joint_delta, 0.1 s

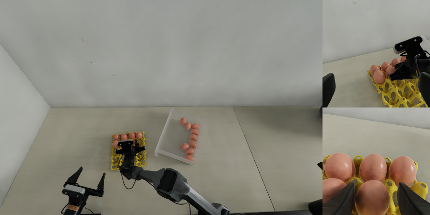R joints 64 140 -98 -86 53 114, 407 113 68, 90 3 -43, 8 -99 10, 49. L joints -9 1 0 -21 10 28, 182 254 215, 97 -21 -12, -22 -97 -13, 99. Camera -49 -26 968, 63 -4 -78, -3 -100 3

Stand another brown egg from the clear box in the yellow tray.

R508458498541509442499 L500500500500500500501
